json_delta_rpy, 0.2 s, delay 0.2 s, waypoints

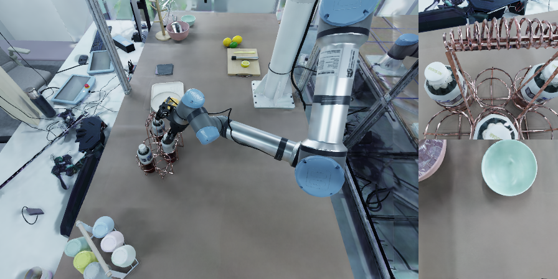R 476 -883 238, -1 -9 -100, -5 -99 9, 87. L 590 527 221, 46 -12 -88, -23 -97 1, 58. Camera 382 1117 1027, 2 -58 -81, -100 -3 0

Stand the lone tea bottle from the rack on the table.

{"left": {"position": {"x": 12.2, "y": -3.3, "z": -13.4}, "rotation": {"roll": 0.3, "pitch": 0.1, "yaw": 0.2}, "grip": 0.44}}
